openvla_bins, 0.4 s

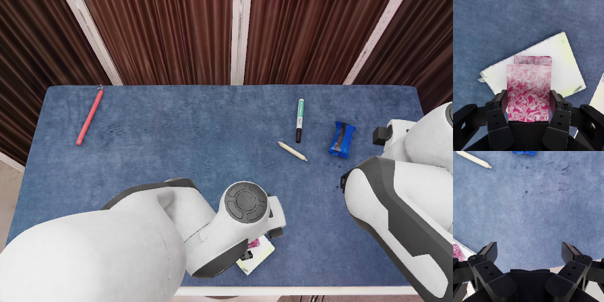R 307 95 705, -1 41 91, 98 18 -7, 85. L 28 209 811, -1 39 92, 26 89 -38, 53. Camera 884, 1 -40 -91

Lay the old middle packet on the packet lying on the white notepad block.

128 128 128 128 128 128 255 131 133 135 128 128 128 41
